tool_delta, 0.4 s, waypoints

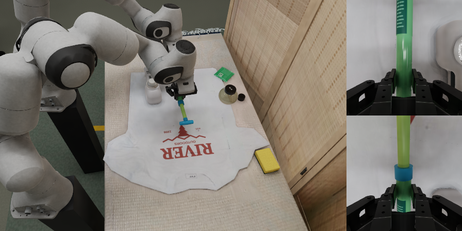R 42 892 781, -2 98 17, -98 1 -20, 23. L 13 898 930, 3 98 -19, -98 0 -20, 23. Camera 995, 1 80 60, 100 -1 0

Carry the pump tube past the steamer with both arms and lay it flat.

R421504524499501501483 L417503494500498501478
